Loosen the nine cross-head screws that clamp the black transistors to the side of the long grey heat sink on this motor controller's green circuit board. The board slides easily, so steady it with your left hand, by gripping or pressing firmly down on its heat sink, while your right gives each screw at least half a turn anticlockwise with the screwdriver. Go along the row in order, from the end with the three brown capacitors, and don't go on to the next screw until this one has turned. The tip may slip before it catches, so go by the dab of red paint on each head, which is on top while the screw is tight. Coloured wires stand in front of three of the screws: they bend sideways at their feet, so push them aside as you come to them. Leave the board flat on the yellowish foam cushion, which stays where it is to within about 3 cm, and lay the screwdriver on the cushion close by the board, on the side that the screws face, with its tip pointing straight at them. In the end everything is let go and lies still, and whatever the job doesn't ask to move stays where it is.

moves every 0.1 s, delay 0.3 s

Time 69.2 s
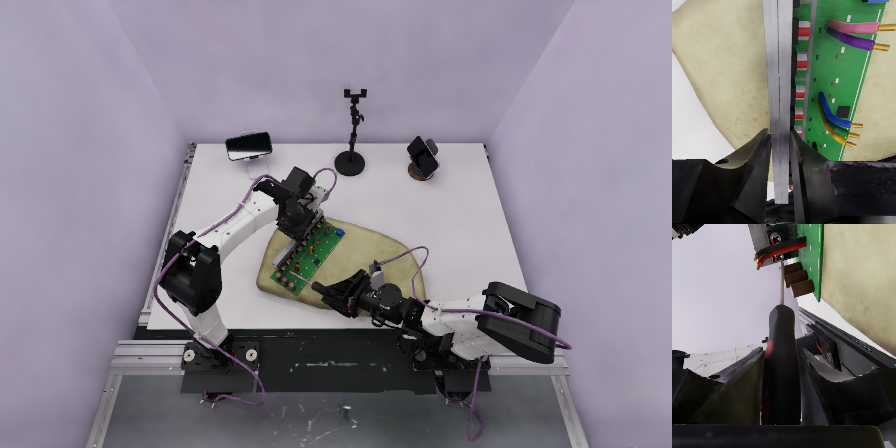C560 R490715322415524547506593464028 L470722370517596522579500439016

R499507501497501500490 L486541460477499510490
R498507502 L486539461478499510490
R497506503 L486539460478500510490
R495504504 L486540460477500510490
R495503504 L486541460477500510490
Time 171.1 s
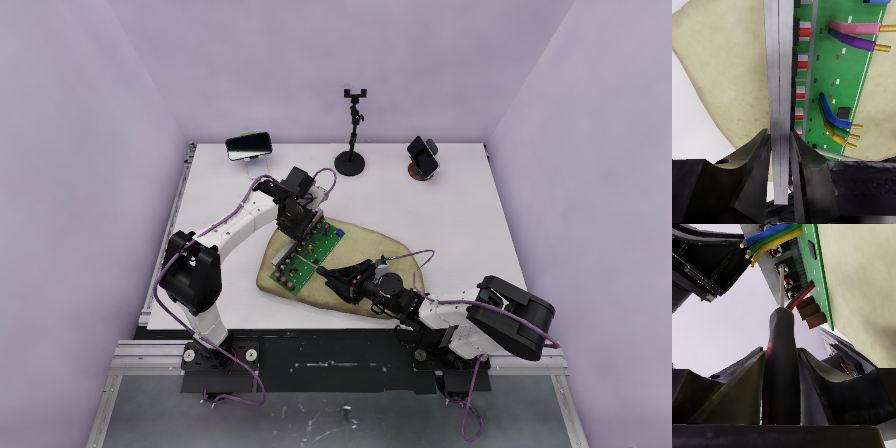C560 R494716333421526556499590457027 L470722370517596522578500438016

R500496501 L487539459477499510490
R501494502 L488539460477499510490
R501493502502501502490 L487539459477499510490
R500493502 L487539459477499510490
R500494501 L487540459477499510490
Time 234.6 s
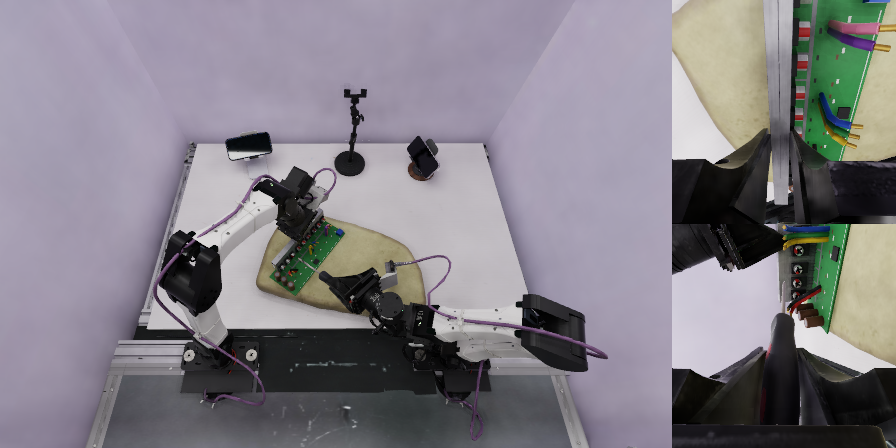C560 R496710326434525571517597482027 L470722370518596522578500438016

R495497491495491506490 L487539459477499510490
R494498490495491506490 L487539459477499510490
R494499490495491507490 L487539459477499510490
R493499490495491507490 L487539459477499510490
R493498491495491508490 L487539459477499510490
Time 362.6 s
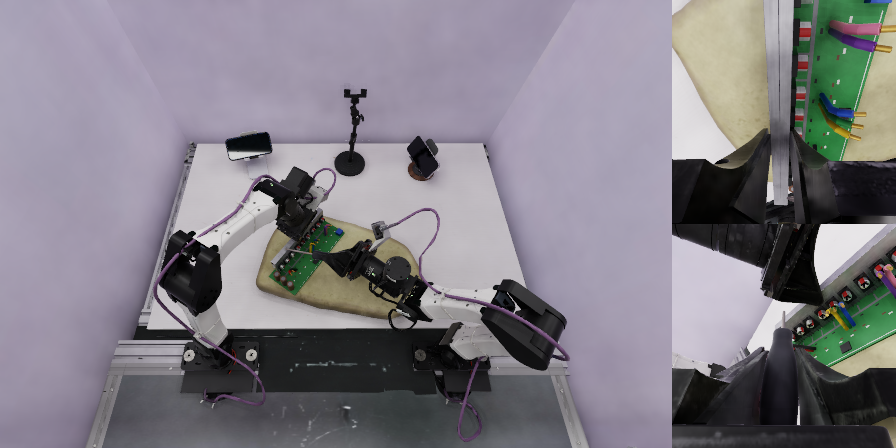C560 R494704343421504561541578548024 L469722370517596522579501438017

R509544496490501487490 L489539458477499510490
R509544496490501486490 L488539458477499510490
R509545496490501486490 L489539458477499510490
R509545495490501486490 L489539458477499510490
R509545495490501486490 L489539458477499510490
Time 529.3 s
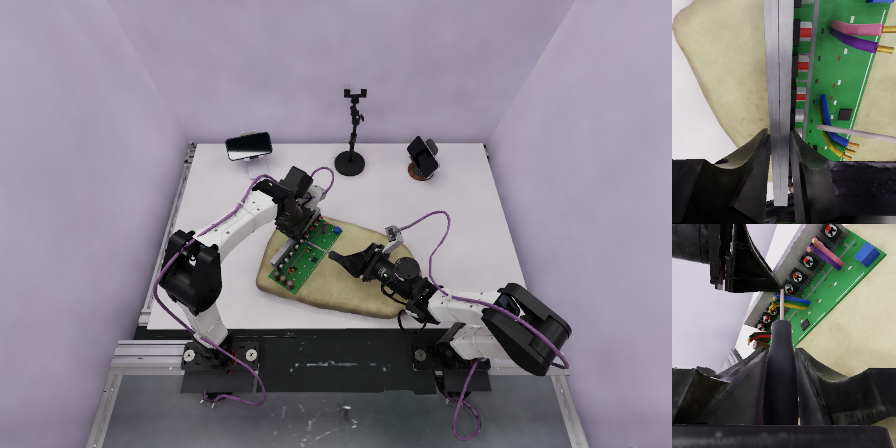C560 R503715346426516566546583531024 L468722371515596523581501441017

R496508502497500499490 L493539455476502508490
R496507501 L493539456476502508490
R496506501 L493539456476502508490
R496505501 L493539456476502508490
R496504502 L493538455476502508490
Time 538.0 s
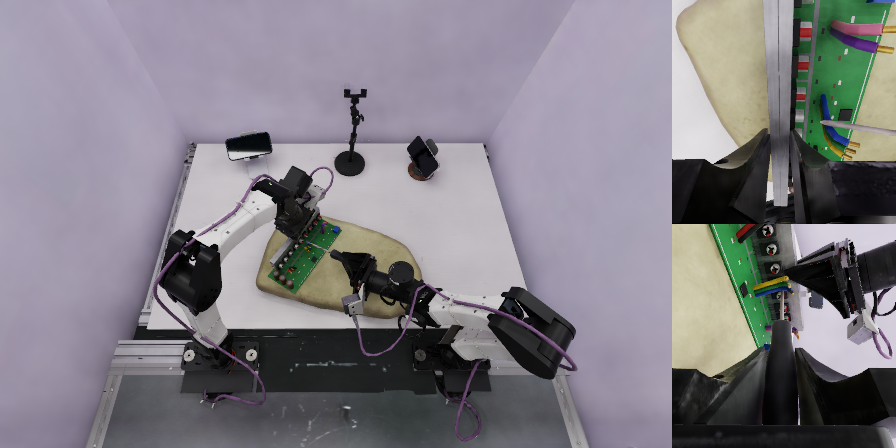C560 R505713347411521541496407537024 L468722371514596523581502441017

R506513495461510521490 L494539454476503508490
R506514498466508517490 L495539454476503508490
R507515501471507513490 L494539454476503508490
R507516503476505511490 L495539454476503508490
R506515502481504508490 L495539454476503508490
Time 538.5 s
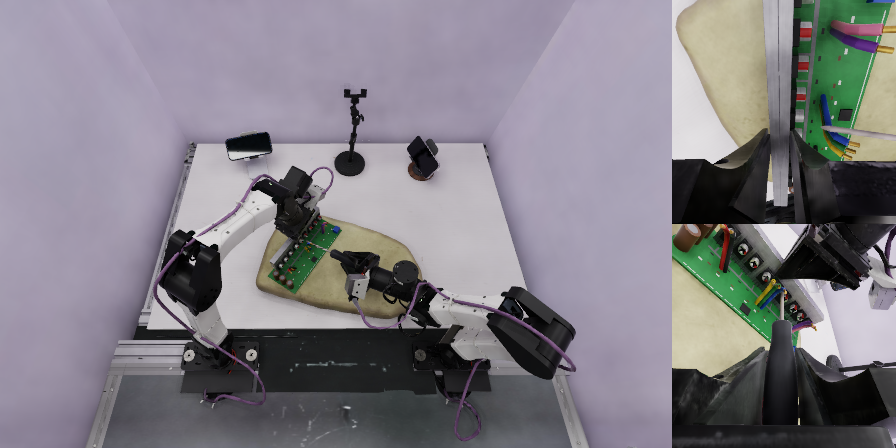C560 R505713347412513545525431568024 L468722371514596523581502441017

R504513502483502507490 L495539454476503508490
R503510501484502507490 L495539455476503508490
R503509503483502508490 L495539455476503508490
R502508503485501507490 L495539455476503508490
R501506501477504513490 L495539454476503508490
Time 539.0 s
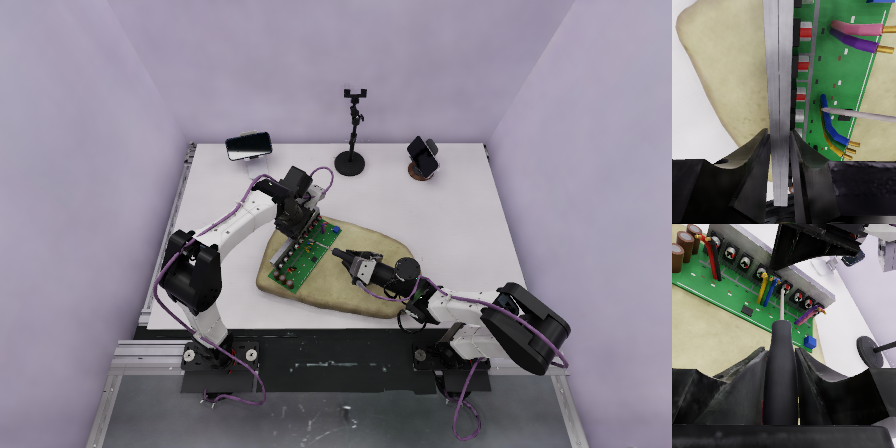C560 R507715350414512549538450578024 L468722371514596523581502441017

R500504500469506520490 L495539454476503508490
R499502498461509525490 L495539454476503508490
R500503500456511528490 L495539454476503508490
R501503500454513529490 L495539454476503508490
R502503502453514530490 L495539455476503508490
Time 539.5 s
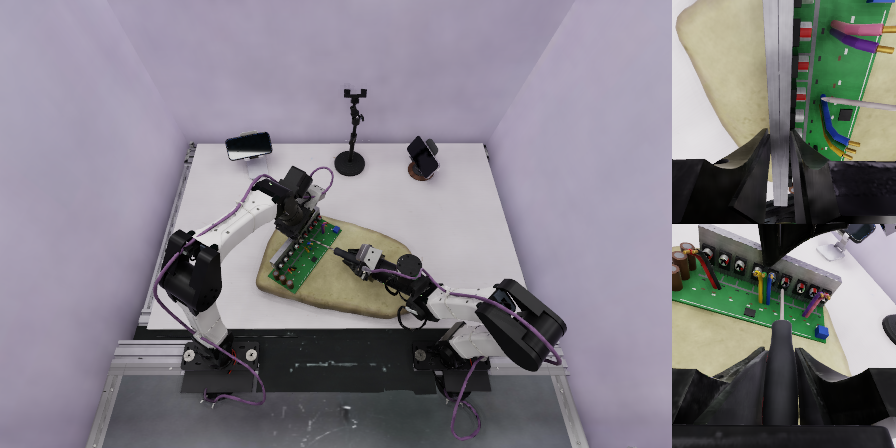C560 R507717350415512552549479585024 L468722371514596523581502441017

R503504502453515530490 L495539455476503508490
R503504503453515530490 L495539455476503508490
R503504502452515530490 L495539454475503508490
R503506502452515529490 L495539454476503508490
R502508504458513525490 L495539454475503508490
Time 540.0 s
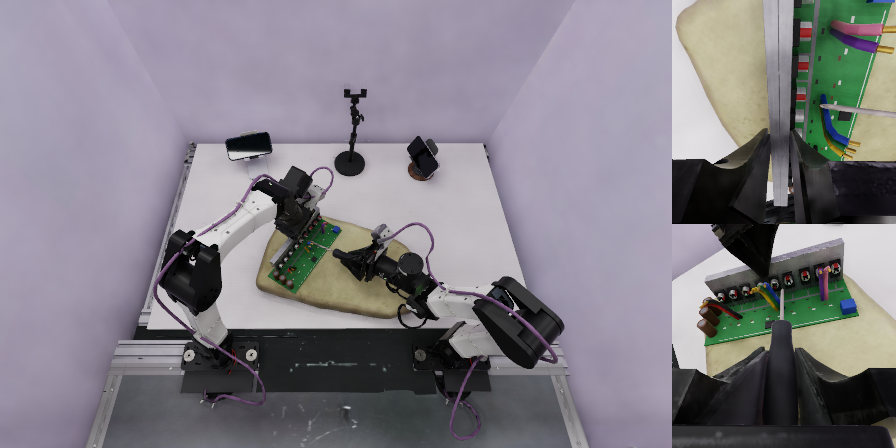C560 R506717349420512559558540571024 L468722371514596523581502441017

R501510507464511520490 L494539454476503508490
R501511507473508513490 L495539454476503508490
R500511507482506507490 L495538454476503508490
R500510506489504503490 L495539454476503508490
R498511505493503501490 L495539454475503508490
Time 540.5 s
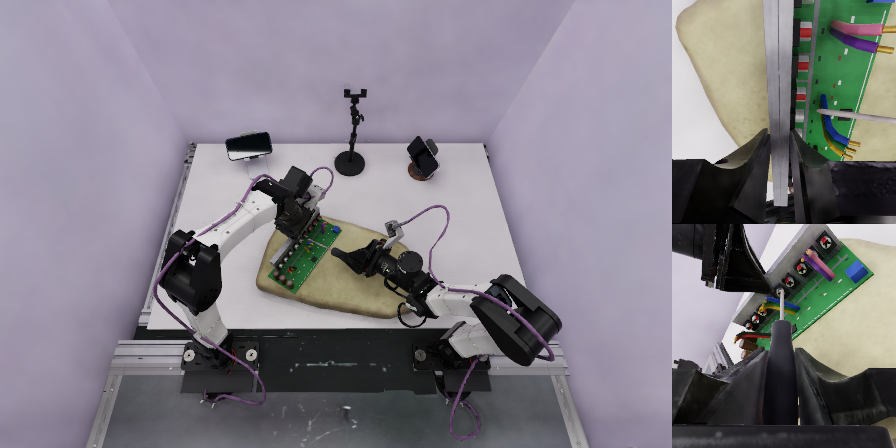C560 R505716350424515563547580537024 L468722371514596523581502441017

R498512505494502499490 L494539454475503508490
R497510504496501499490 L495539454476503508490
R496506504 L495539453476503508490
R496506504 L495539454476503508490
R500500500500500500490 L495539454476503508490
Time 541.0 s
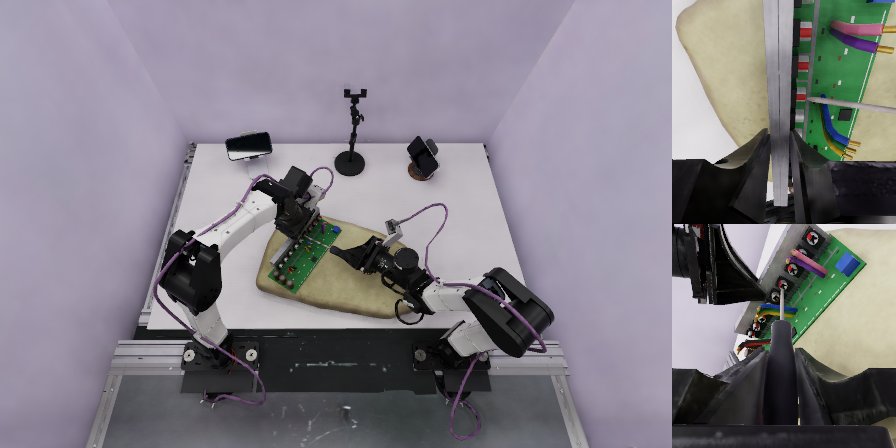C560 R504718352426518564545584529024 L468722371514596523581502441017

R500500500 L495539454476503508490
R501500499 L495539454476503507490
R502500499 L495539454475503507490
R502500498 L495539454476503507490
R503500498 L496539454476503507490
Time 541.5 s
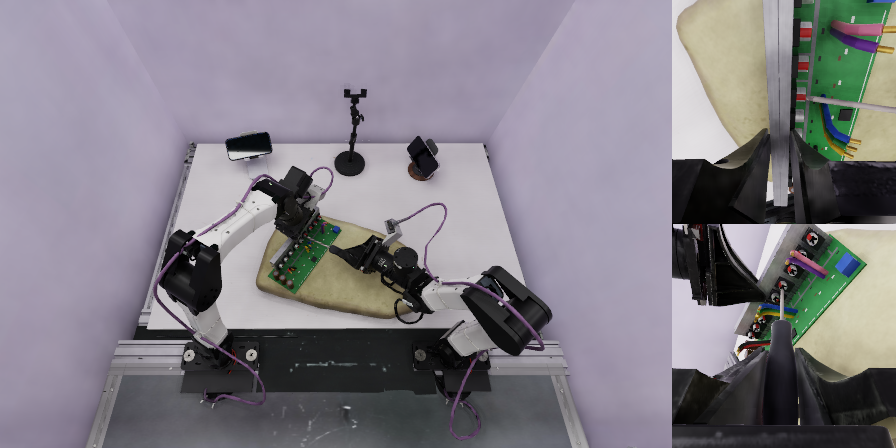C560 R504718352425518564545584529024 L468722372514596524581502442017

R503500498 L495539454475503507490
R505499496 L495539454475503507490
R507498494 L495539454476503507490
R507498493 L495539454476503507490
R508501492500500498490 L496539454476503507490
R508508491500499495490 L495539454476503507490
R509513489503498491490 L495539454476503507490
R510516488508497487490 L495539455476503507490
R508517486508497487490 L495539454475503507490
R505518485507497487490 L496539454475503507490
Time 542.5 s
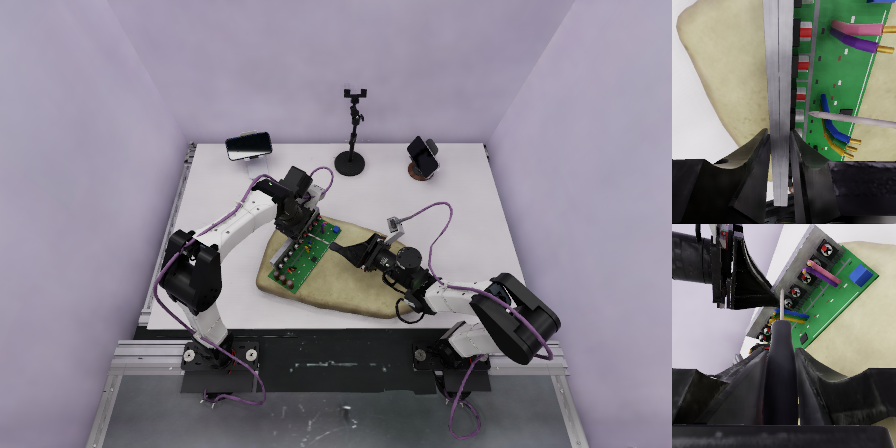C560 R505713351425513565543584533024 L468722372514596524581502442017

R502518485505497489490 L495539454476503507490
R500518483504497489490 L495539454476503507490
R501518484504498490490 L495539454475503507490
R501517484504498490490 L495539454476503507490
R502517485504499490490 L495539454476503507490
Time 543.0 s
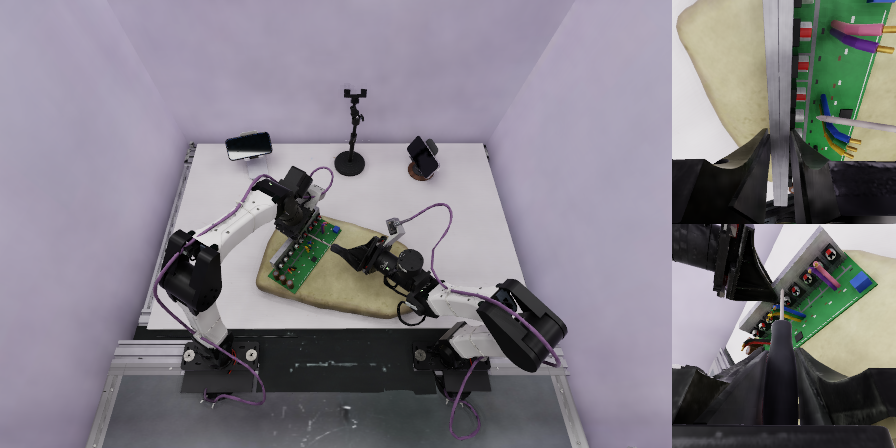C560 R505713349424512564549575544024 L468722372514596524581502442017

R503517488502499491490 L495539454476503507490
R504517489512496486490 L495539454475503507490
R504517490521493480490 L495539454475503507490
R504516490530490474490 L495539455476503507490
R503513490535488472490 L495539454476503507490
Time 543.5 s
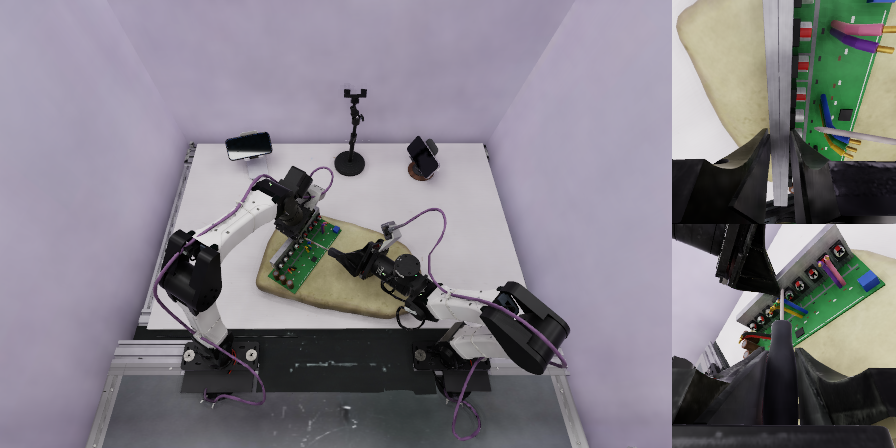C560 R503713347424512564553568550024 L468722371514596524581502442017

R502511489528489477490 L495539454476503507490
R499510485520491484490 L495539455476503507490
R498509483513493489490 L495539454475503507490
R497509483509495492490 L495539454475503507490
R497510483506495493490 L496539454475503507490
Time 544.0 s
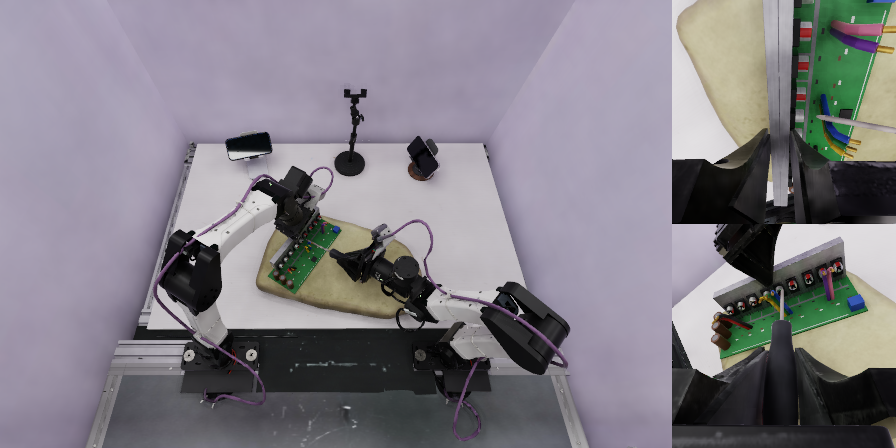C560 R504715347422512561561534572024 L468722371514596524581502442017

R497510482505495494490 L495539454476503507490
R496510481504495495490 L495539454476503507490
R496510479504495495490 L495539454475503508490
R495510478503494495490 L495539454475503508490
R496509480502494496490 L495539454475503507490
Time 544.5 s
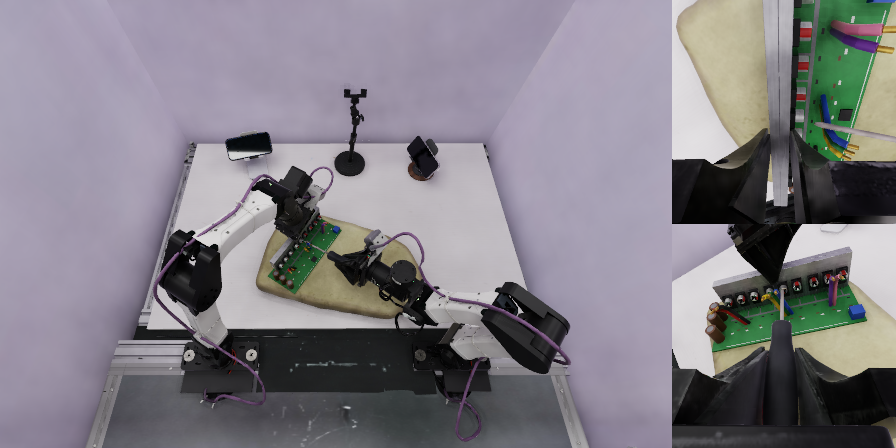C560 R502715346422511561562522575024 L468722371514596524581502442017

R496509479502493496490 L495538453476503507490
R495510478502493496490 L495539453476503507490
R494510477503492495490 L495539454475503508490
R493510476503492495490 L495539454475503508490
R492509475503491495490 L495539454475503507490
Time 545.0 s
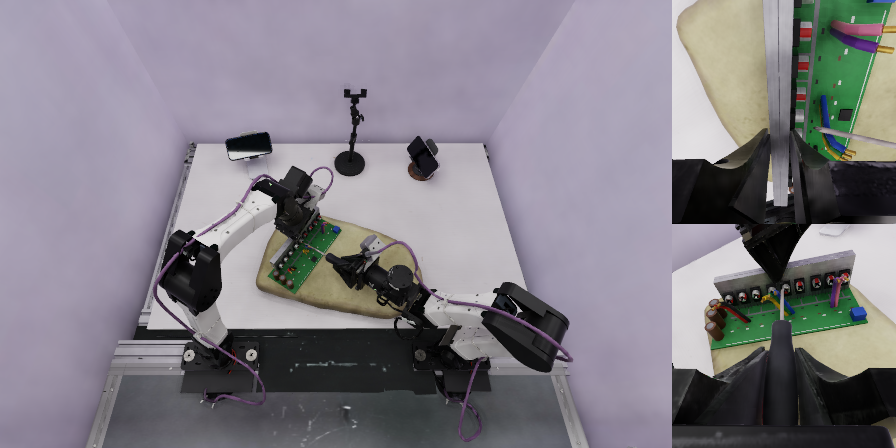C560 R501715344422511562563517576024 L468722371514596524581502442017

R492509474503491495490 L495539453476503507490
R491509474503491495490 L495539453476503508490
R491509474503491495490 L495539454475503507490
R491509474503490496490 L495539455475503508490
R492509477501490496490 L495539455476503507490
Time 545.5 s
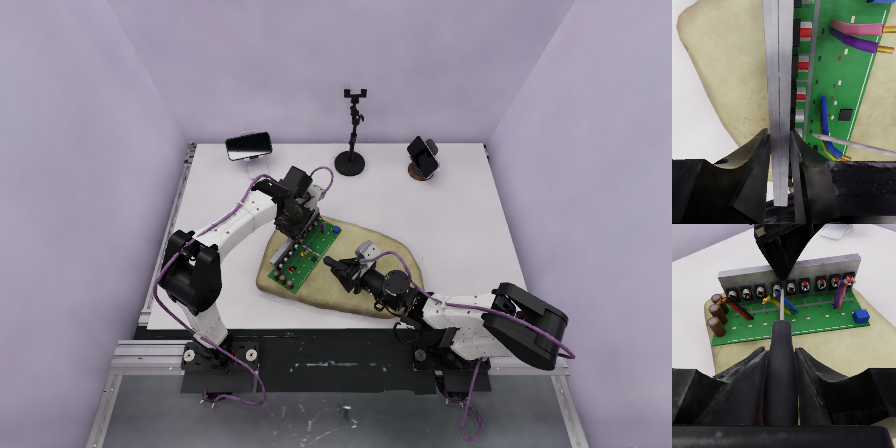C560 R500715341423510562563509577024 L468722371514596524581502442017

R494510479498491498490 L495539454475503508490
R496511482496493499490 L495539454476503507490
R498511484494493500490 L495539454476503507490
R499511487493493501490 L495538454476503507490
R501511489492493502490 L495539455476503507490
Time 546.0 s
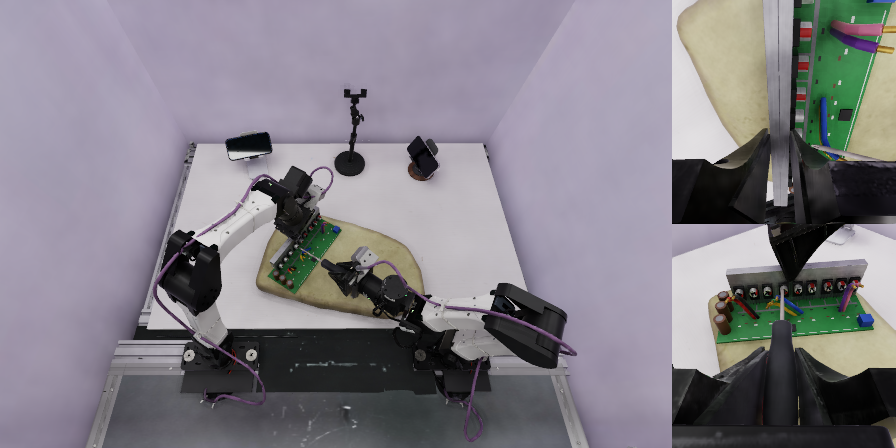C560 R498714339422510562563505578024 L468722371514596524581502442017

R502511492491494502490 L495540455475503508490
R503511492491494502490 L495540455475503508490
R504511493491494502490 L495539454475503508490
R505511495491495502490 L495538454476503507490
R507511496492496502490 L495538454476503507490
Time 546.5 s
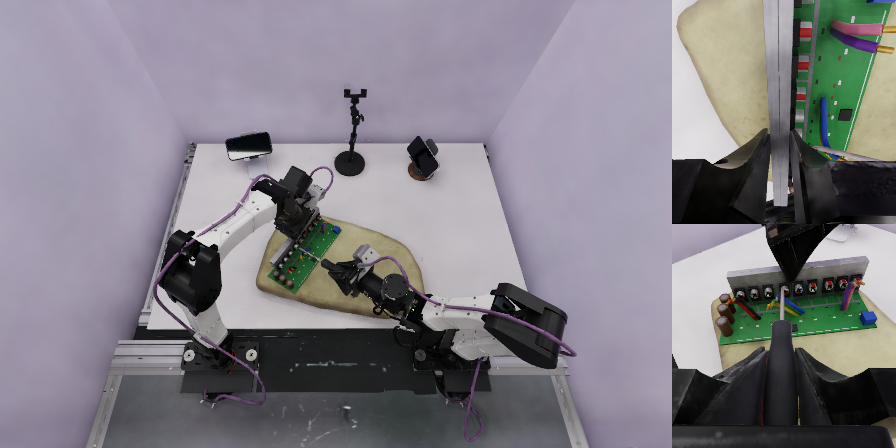C560 R499714340422510561562512578024 L468722371514596524581502442017

R507511496493497501490 L495539454476503507490
R508511497493497501490 L495539454475503508490
R509511498493498501490 L495539455475503508490
R510511500492499501490 L495539454475503508490
R510511500492499501490 L495539454476503507490
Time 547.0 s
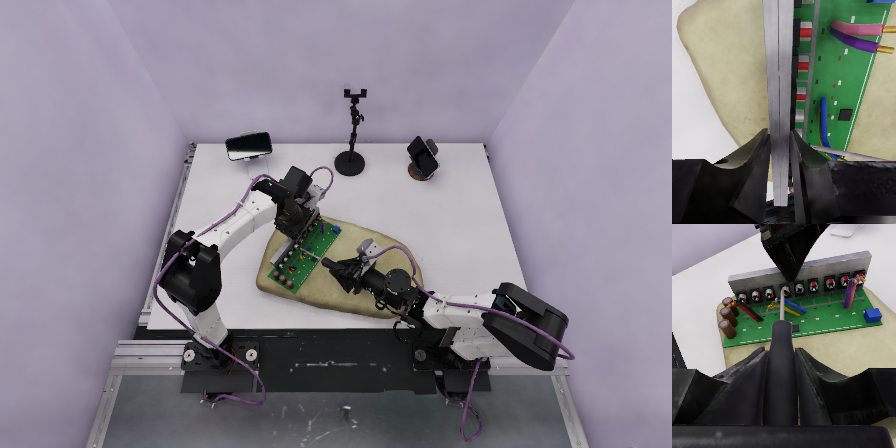C560 R499714341420510559560519578024 L468722371514596524581502442017

R510511500492499501490 L495538454476503507490
R509511500492499501490 L495539454476503507490
R509512499492499501490 L495539455476503507490
R509512499491499501490 L495539454475503508490
R508512498492498501490 L495539455475503508490
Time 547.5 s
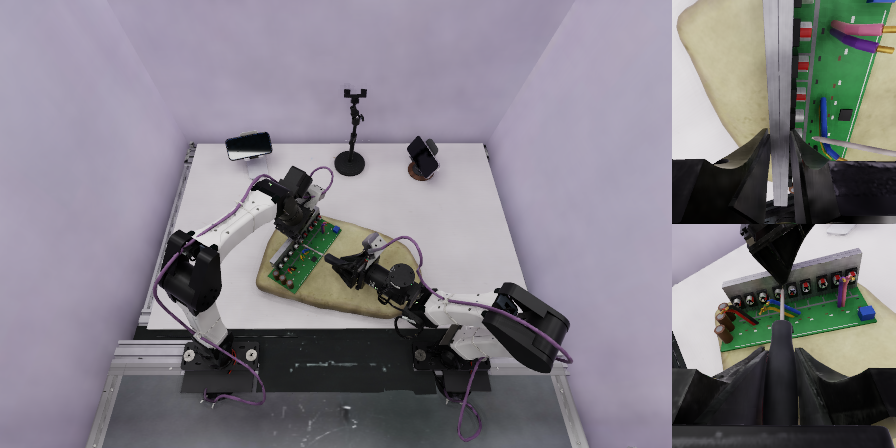C560 R501714344421510560560526575024 L468722371514596524581502442017

R507512497484501506490 L495539454475503508490
R505513494477503511490 L495539453476503507490
R504513493470505515490 L495538454476503507490
R505514494466507517490 L495539454476503507490
R506515496464508518490 L495540455475503508490
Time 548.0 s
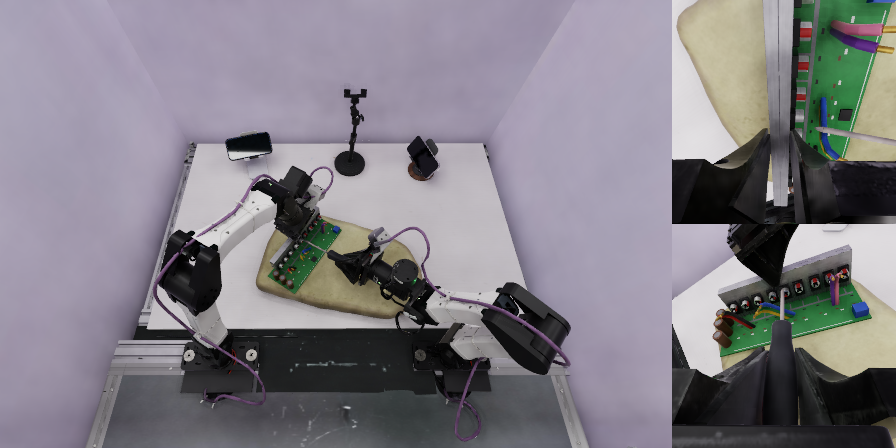C560 R503714346421510561560537571024 L468722371514596524581502442017

R506515497463510519490 L495539455475503508490
R506515500465510517490 L495539454475503508490
R505516503467510515490 L495538454476503507490
R505516503476507510490 L495538454476503507490
R503516504483505505490 L495539454476503508490
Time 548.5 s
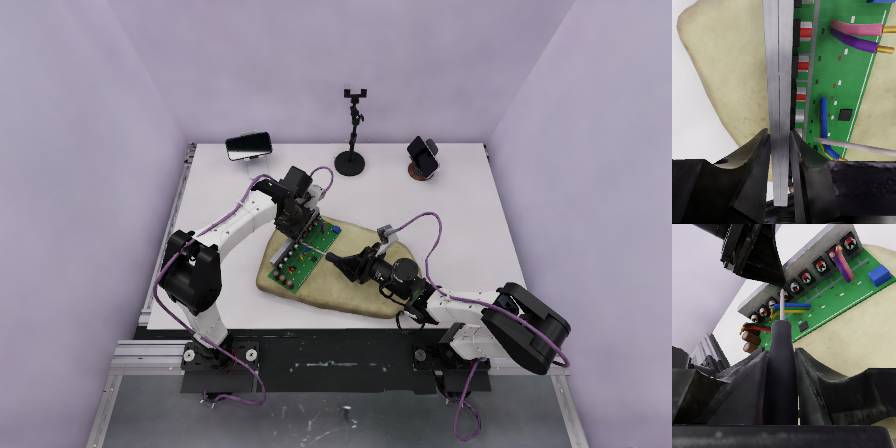C560 R502713344423513563550572547024 L468722371514596524581502442017

R501515504490503501490 L495539454475503508490
R500512505494502500490 L495539454475503508490
R499509505496502499490 L495539454475503508490
R498506506497502500490 L495538454476503507490
R498504506 L495538454476503507490
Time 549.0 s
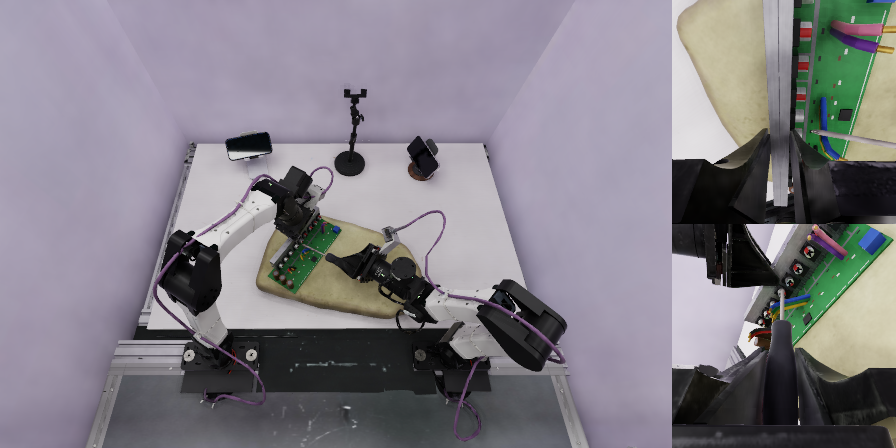C560 R502716345425518564546584529024 L468722371514596524581502442017

R497505505 L495538453476503507490
R497505504 L495539454475503508490
R497504504 L495540454475503508490
R497503505 L495540454475503508490
R497503505 L495539454476503507490
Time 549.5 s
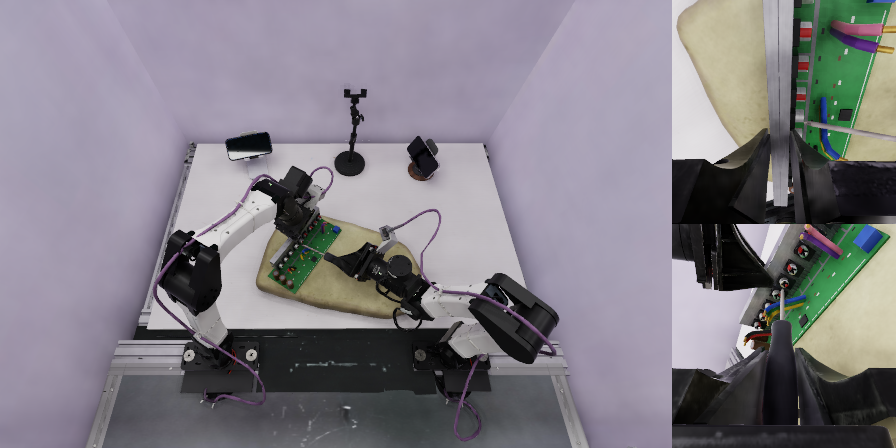C560 R500718346426520564546584527024 L468722371514596524581502442017

R496502505 L495538454476503507490
R496502505 L495539454476503507490
R496501506 L495539455476503508490
R495501506 L495539455475503508490
R500500500500500500490 L495539455475503508490
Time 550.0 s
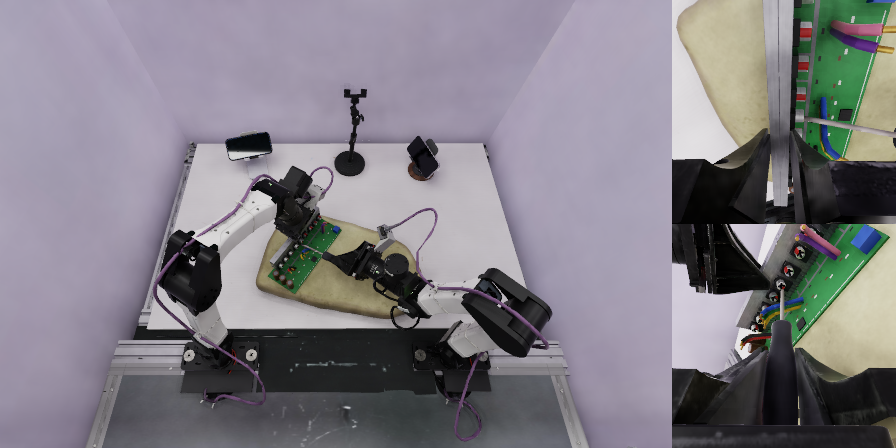C560 R499719348426521564546584526024 L468722371514596524581502442017

L495539454475503507490
R501500499 L495538453476503507490
R502500499 L495538453475503507490
R502499498 L495539453475503507490
R502500498 L496539454475503507490
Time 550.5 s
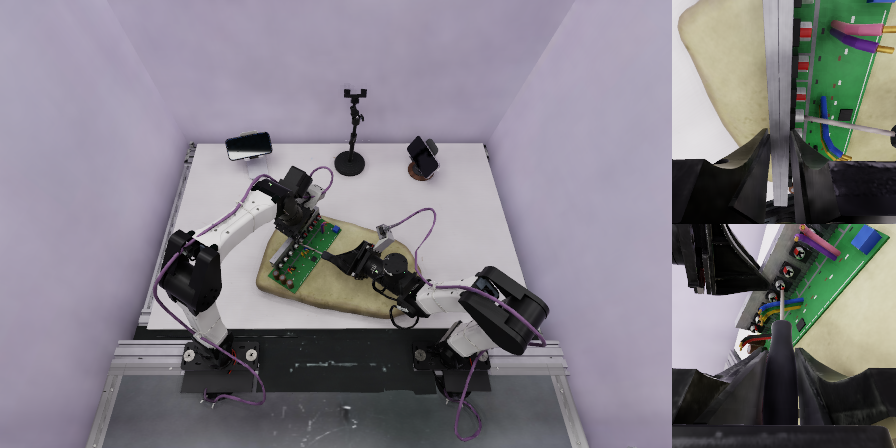C560 R499719348426520564546585527024 L467722372514596524581503442017

R504500496500500501490 L495539453475503507490
R507501494501501502490 L496539453475503507490
R507501494 L495539453475503507490
R510500492502501501490 L495539454475503507490
R511499492503500500490 L496539453475503507490
R512498491504500499490 L496539454475503507490
R512499491507499496490 L495539453475503507490
R512501490510498493490 L495539453475503507490
R512505490510497491490 L495539453475503507490
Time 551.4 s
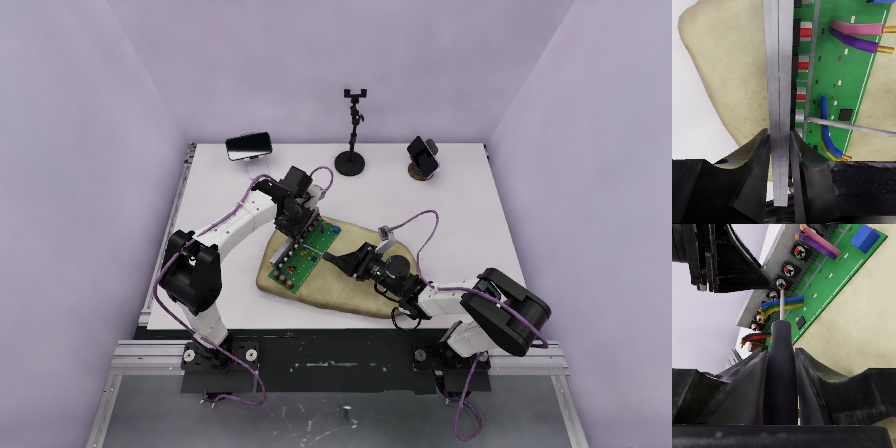C560 R500718347426518564545585528024 L467722372514596524581503442017

R512507493511497489490 L496539454475503507490
R511507495513496487490 L496540454475503507490
R510508496513495486490 L495540453475503507490
R508511494520493480490 L495539453475503507490
R507513494527491475490 L496539453475503507490
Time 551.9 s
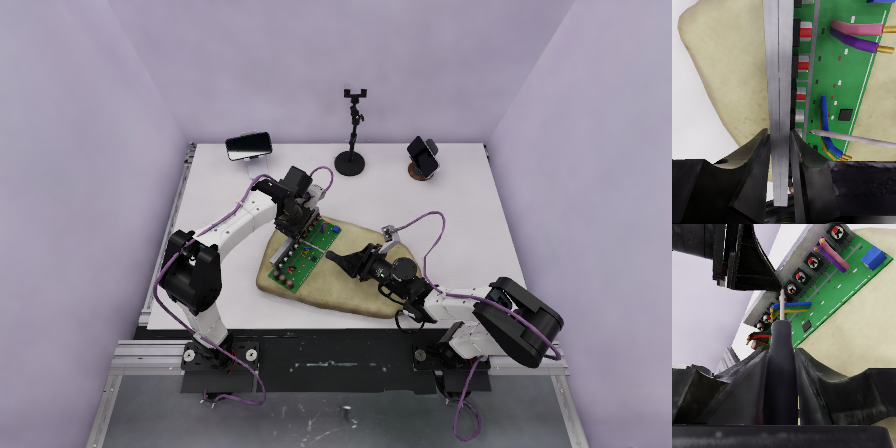C560 R502714346425512565548578541024 L467722372514596524581503442017

R505514493534489471490 L496539454475503507490
R504513492537487469490 L495539454475503507490
R502511490529489475490 L495539453475503507490
R500509488521491482490 L495539453475503507490
R497509485513493488490 L495539453475503507490
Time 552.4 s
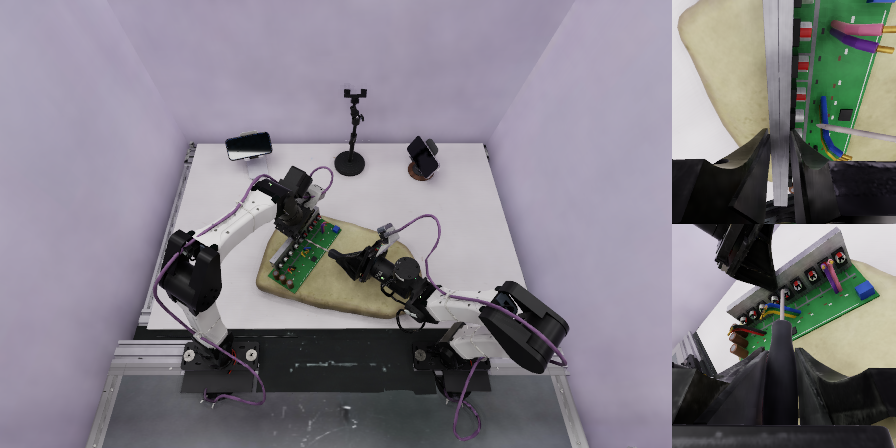C560 R504714347423511563559548565024 L467722372514596524581503442017

R496511484508495491490 L496539454475503507490
R497511484506496492490 L496539454475503507490
R499510486505497493490 L495539453475503507490
R500510488505499494490 L495539453475503507490
R500510487504499494490 L495539453475503507490
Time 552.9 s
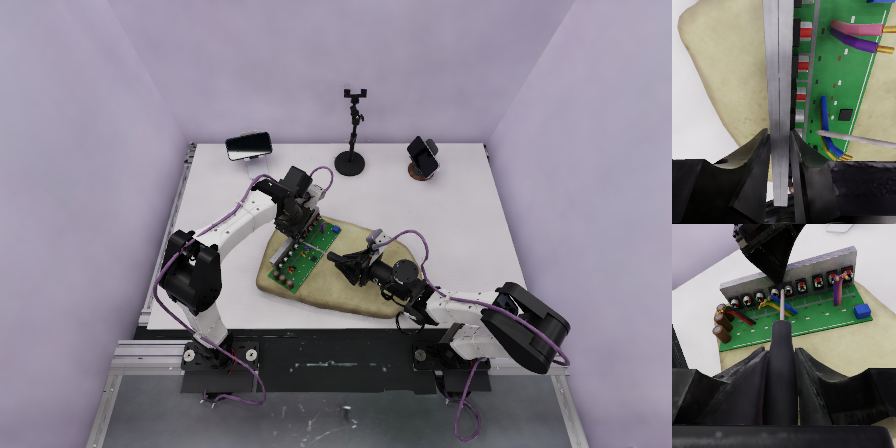C560 R502714344419509558558526577024 L467722372514596524581503442017

R499511486504498494490 L496539454475503507490
R500511487503498495490 L496539453475503507490
R499511486503497495490 L495539453475503507490
R498511484502496495490 L495539453475503507490
R497511482503495494490 L495539453475503507490
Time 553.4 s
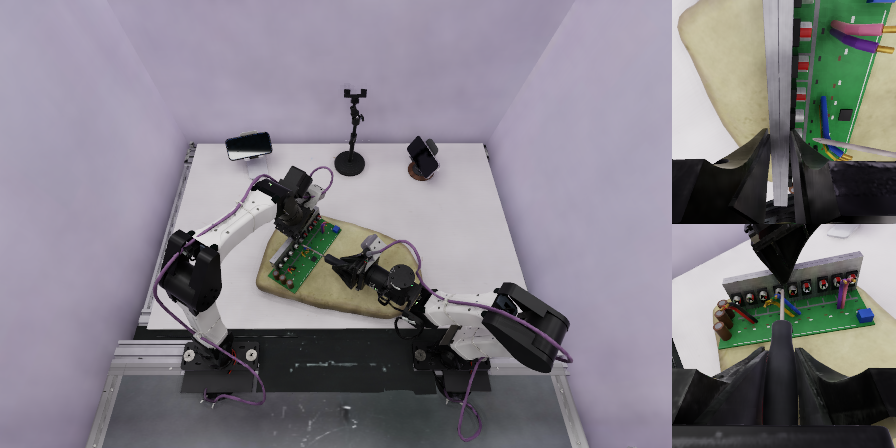C560 R501714343420509560560519578024 L468722372514596524581502442017

R496511480503495494490 L496539454475503507490
R495511479503494494490 L496539454475503507490
R494511478503493494490 L496539454475503507490
R494511478503492494490 L495539453475503507490
R493511477503492494490 L495539453475503507490
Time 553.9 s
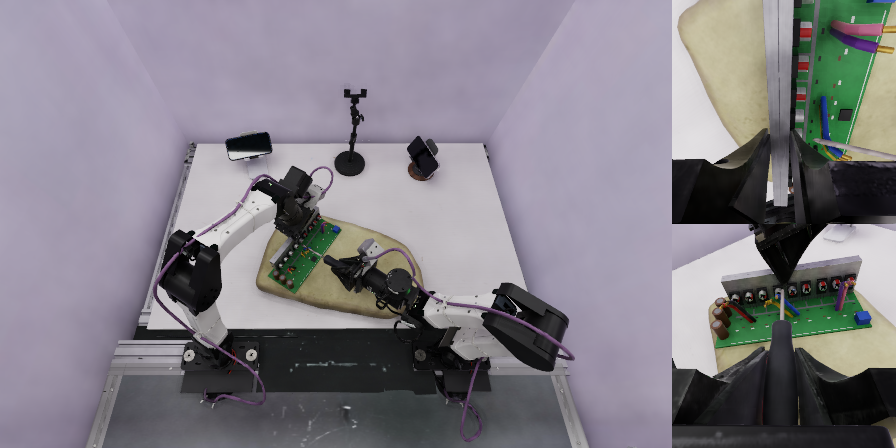C560 R500714342422509561562512577024 L468722372514596524581502442017

R492511476502492495490 L495539453475503507490
R493511478501492495490 L495539453475503507490
R494511480498492497490 L495539453475503507490
R496511483496493499490 L495539453475503507490
R497511485494493500490 L496539454475503507490
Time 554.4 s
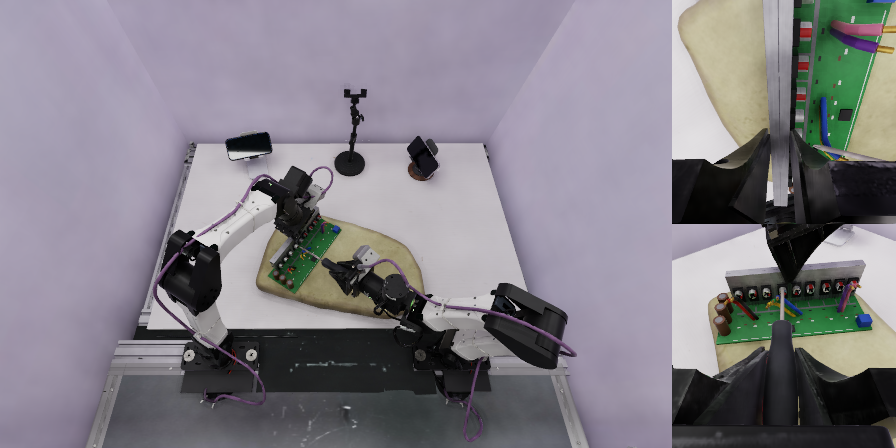C560 R499714339422509562562506578024 L468722372514596524581502442017

R499511488493493501490 L496539454475503507490
R501511490492494502490 L496539454475503507490
R502511492492494502490 L495539453475503507490
R503511493492494502490 L495539453475503507490
R504511494492494502490 L495539453475503507490
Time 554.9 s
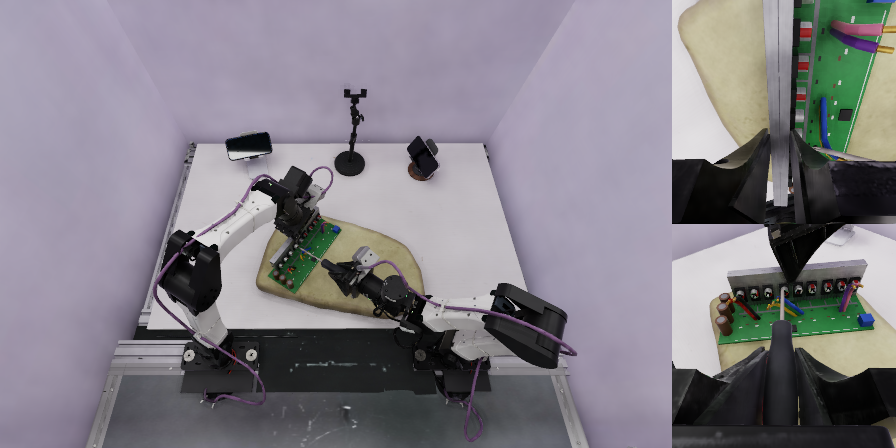C560 R499714339422509562562508578024 L468722372514596524581502442017

R505511496491495502490 L495539453475503507490
R506511497491496502490 L495539453475503507490
R506511497493497501490 L496539454475503507490
R507511498493498501490 L496539454475503507490
R508511498493498501490 L496539454475503507490
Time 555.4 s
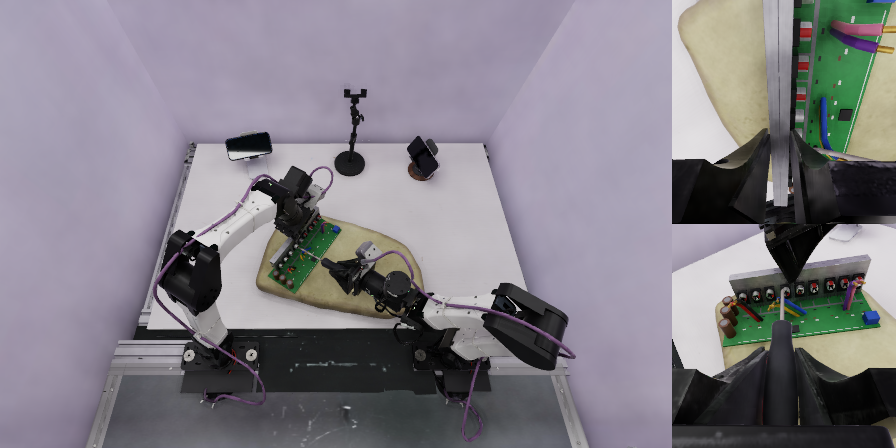C560 R499714341420509560560516578024 L468722372514596524581502442017

R509511500492499501490 L495539453475503507490
R510511501492499501490 L495539453475503507490
R509511501492499501490 L495539453475503507490
R509511500492499501490 L495539453475503507490
R509511500492499501490 L495539454475503507490
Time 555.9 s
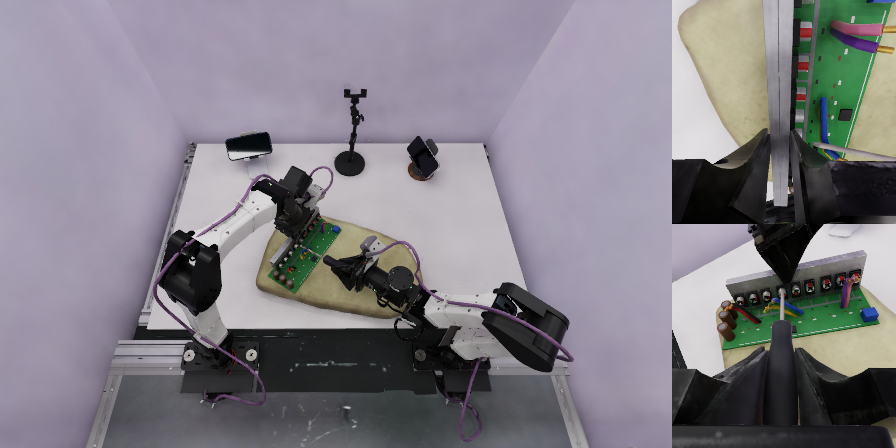C560 R501714343420509560560523577024 L468722372514596524581502442017

R509511500492499501490 L495538454475503507490
R507511499492498501490 L496539454475503507490
R506511496485501506490 L495539453475503507490
R504512494477503511490 L495539453475503507490
R504512494470505516490 L495538453475503507490
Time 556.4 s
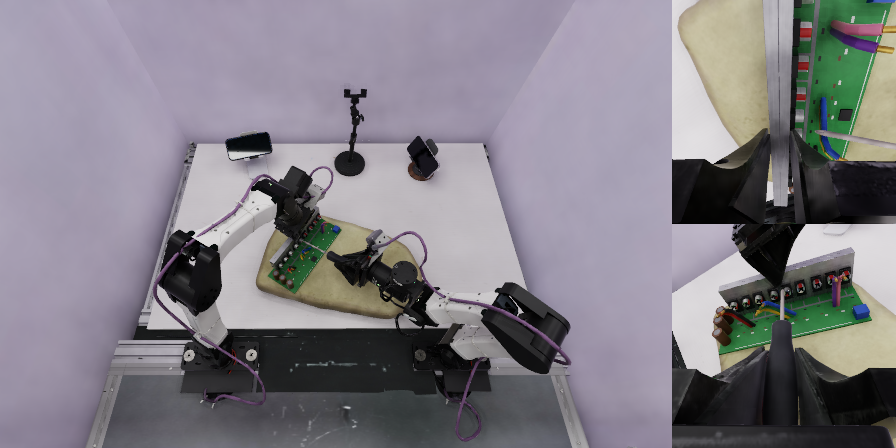C560 R503714346421509561561529574024 L468722372514596524581502442017

R505513495466507518490 L495539453475503507490
R506514497464508519490 L495539453475503507490
R506515497463509519490 L495539453475503507490
R506516500465509517490 L496539454475503507490
R505518503467509515490 L496539454475503507490
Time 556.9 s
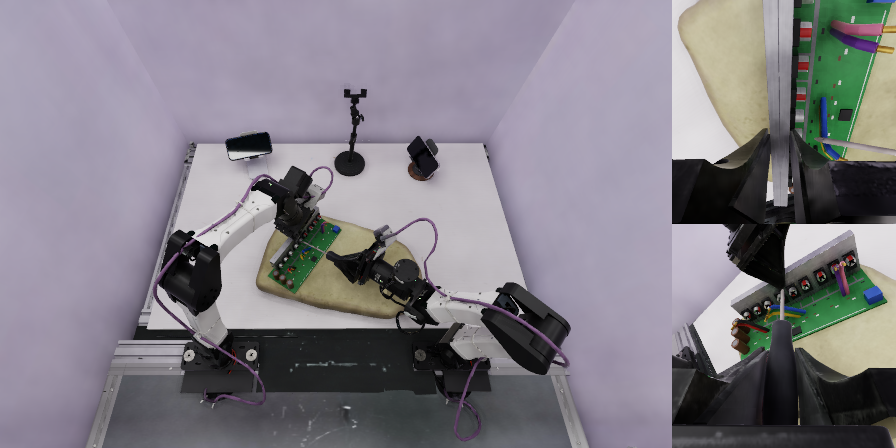C560 R502713345422510562555559560024 L468722372514596524581502442017

R505518503475507509490 L495539453475503507490
R503518504483505504490 L495539453475503507490
R501515504489503501490 L495539453475503507490
R500512505493502500490 L495539454475503507490
R499510505495502499490 L495539454475503507490
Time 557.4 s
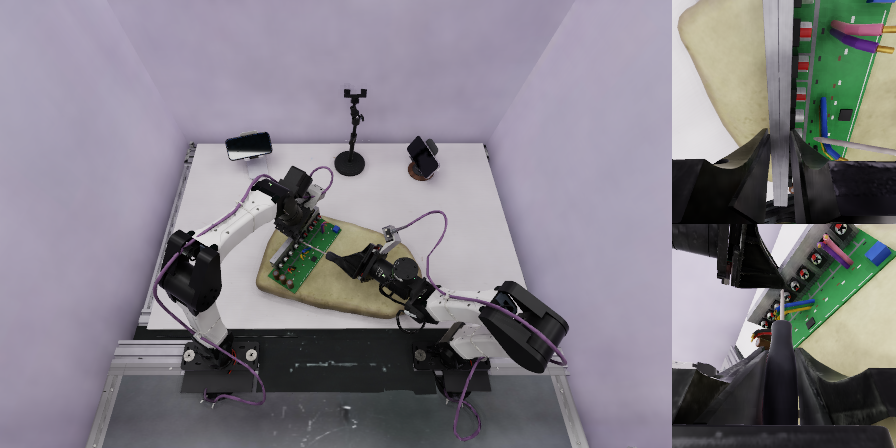C560 R502714345425515564545583533024 L468722372514596524581502442017

R498508505497502499490 L495539453475503507490
R498507505 L495539453475503507490
R497507504 L495539453475503507490
R497506504 L495539454475503507490
R497504504 L496539454475503507490
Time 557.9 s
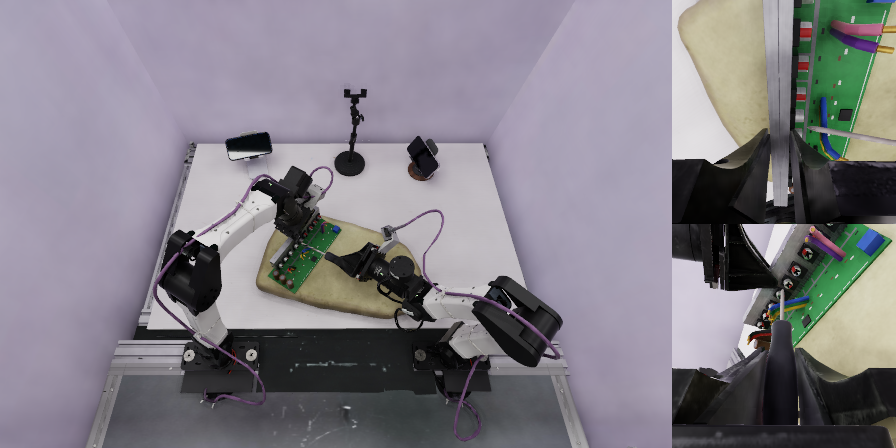C560 R501716346426518564545584529024 L468722372514596524581502442017

R497503505 L495539454475503507490
R500500500500500500490 L495539453475503507490
L495539453475503507490
R501500499 L496539453475503507490
R502500499 L496539453475503507490
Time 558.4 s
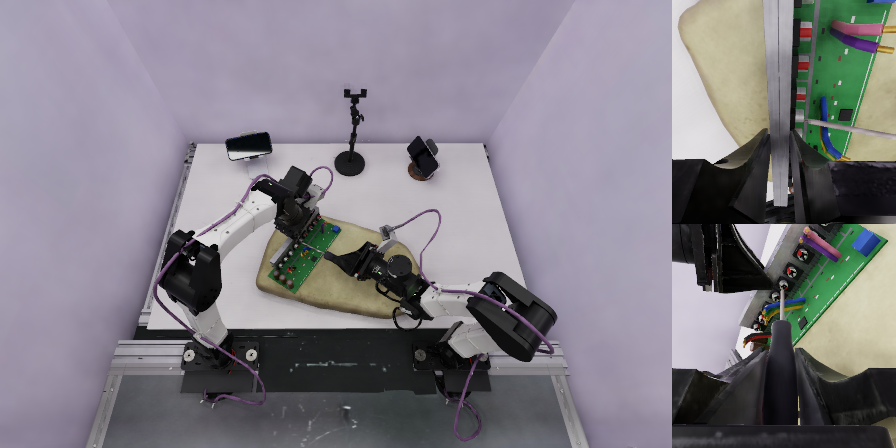C560 R500717347426519565546584528024 L467722372514596524581502442017

R503500498 L496539453475503507490
R503500498 L496539453475503507490
R502500498 L496539453475503507490
R504499496 L496539453475503507490
R507499494 L496539453475503507490
R507500494 L496539453475503507490
R508504493500499498490 L496539453475503507490
R509512492500498495490 L496539453475503507490
R511514492504497491490 L496539453475503507490
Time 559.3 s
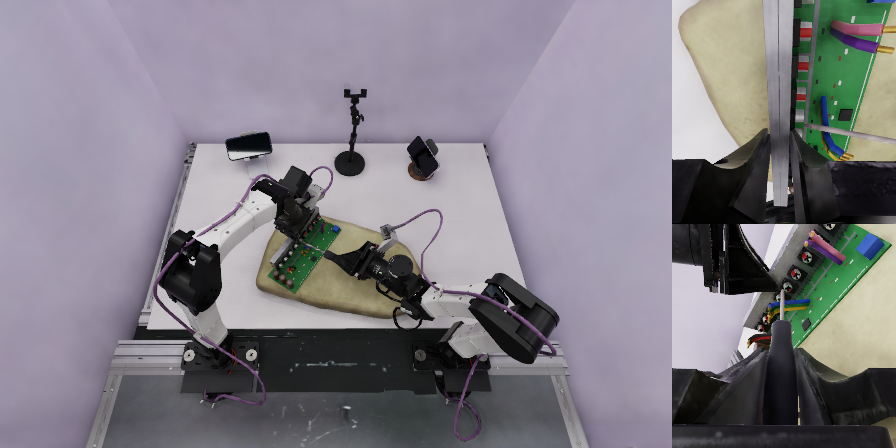C560 R501714347426515565544585530024 L467722372514596524581502442017

R513515491509497488490 L496539453475503507490
R512515493514495485490 L496539453475503507490
R511516495517494482490 L496539453475503507490
R509515496525491478490 L495539453475503508490
R507512496531489474490 L495539453475503508490
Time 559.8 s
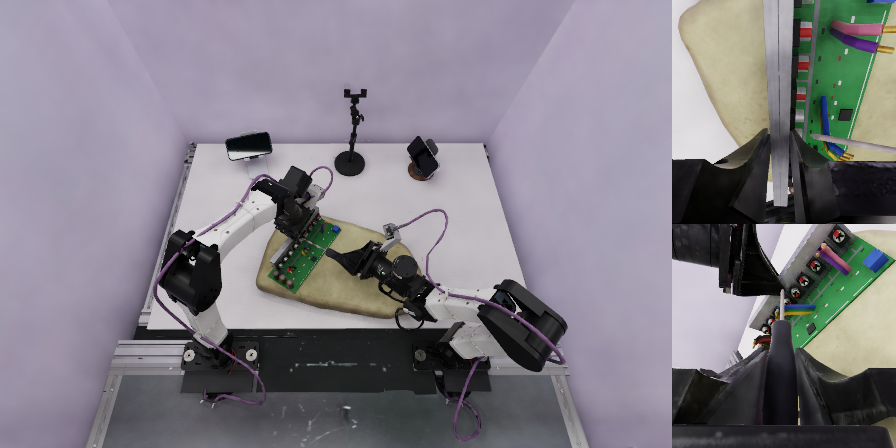C560 R502713346425513565547580538024 L467722372514596524581502442017

R505510494536488472490 L495539453475503508490
R503509493539487471490 L495539453475503507490
R501508491531489477490 L495539452475503507490
R500507489522492484490 L495539453475503507490
R498507486513494489490 L496539453475503507490
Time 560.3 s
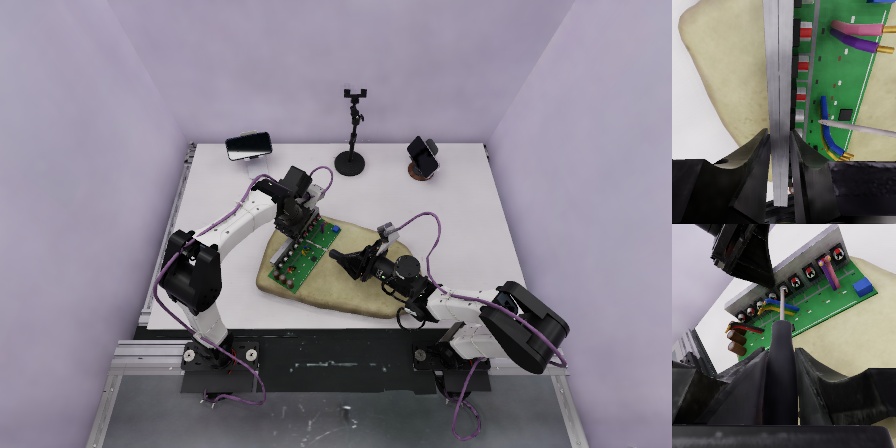C560 R504715348422512562559548565024 L467722372514596524581502442017

R497507484509495492490 L496539453475503507490
R498508485507496493490 L496539453475503507490
R499511487505498494490 L496539453475503507490
R500512488505499494490 L496539453475503507490
R500512488504499494490 L496539453475503507490
